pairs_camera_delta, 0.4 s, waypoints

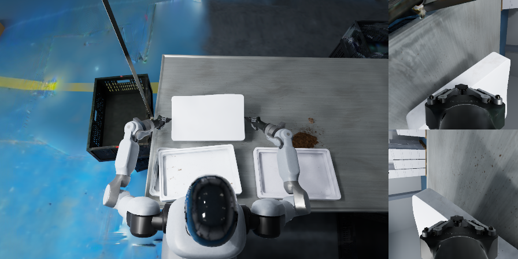R 330 -77 1462, -56 -41 73, 18 79 58, 0. L -152 -68 1462, 59 -25 77, 25 -84 -47, 0. Camera 1377, 0 -45 -89

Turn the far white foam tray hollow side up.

R: position x=+3 y=+3 z=-30 rotation rx=+13.4 ry=+2.1 rz=-11.7 | L: position x=+17 y=-2 z=-34 rotation rx=+14.3 ry=+2.8 rz=+6.0
